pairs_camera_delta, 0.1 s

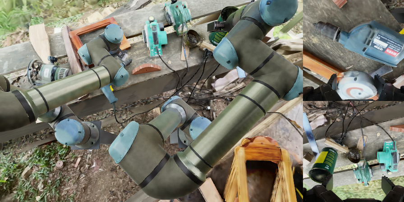R 283 -288 682, -2 -25 97, -100 3 -1, 88. L -247 -248 977, -31 8 95, -49 84 -23, 70. Camera 1007, 1 -26 -96

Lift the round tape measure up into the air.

L: position x=+59 y=-40 z=+12 rotation rx=-0.1 ry=+4.8 rz=+17.4 grip=-40
